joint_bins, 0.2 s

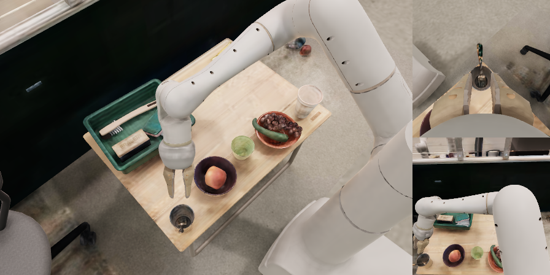R joints 11 48 66 81 -10 62 -65, 402 311 219, -40 43 -81, 73 68 0, 29. Camera 125 509 1088, 34 -38 -86, -74 -68 0

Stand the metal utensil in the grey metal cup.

done
